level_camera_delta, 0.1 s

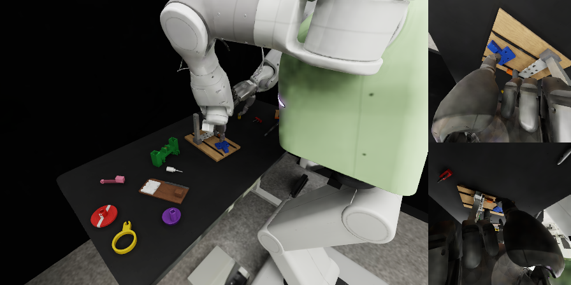R 110 448 891, -30 95 -1, 92 30 25, 27, tips -45 -78 197, -43 -113 197, -24 -79 96, -4 -83 91, 16 -88 80. L 15 491 743, -1 100 -1, -40 0 92, 47, tips -48 67 199, -47 124 199, -25 76 99, -5 79 94, 14 82 85. Camera 564, 0 57 82, 100 0 0

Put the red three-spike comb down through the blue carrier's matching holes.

R497503503502501499502t500499500i500500500 L500500500500500500503t500500500i500500500
